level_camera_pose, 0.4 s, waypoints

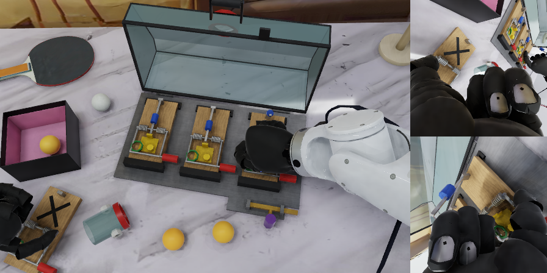R 96 658 339, 19 81 55, 94 1 -35, 63, tips -73 -90 192, -62 -172 207, -50 -116 104, -25 -109 113, -14 -107 107. L -323 610 188, 15 90 41, 94 0 -34, 74, tips -46 93 214, -31 181 219, -23 116 122, -2 109 119, 11 106 111. Camera 698, -3 88 48, 100 4 0
R524664335519581555594501465063t500500500i500500500m500500500r500500500l500500500 L419652297515590541594500466074t500500500i500500500m500500500r500500500l500500500

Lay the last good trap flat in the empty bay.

R524665335519584551594501465064 L432650302516590542597495475070t501500500i501499500
